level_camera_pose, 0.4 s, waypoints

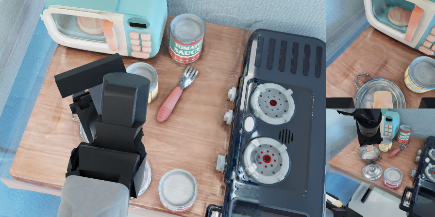R -92 656 241, -29 69 67, 92 0 39, 21. Camera 747, 0 92 38, 100 0 0
R477664310471569567592500539021

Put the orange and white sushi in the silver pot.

R475678313470566569592501539008
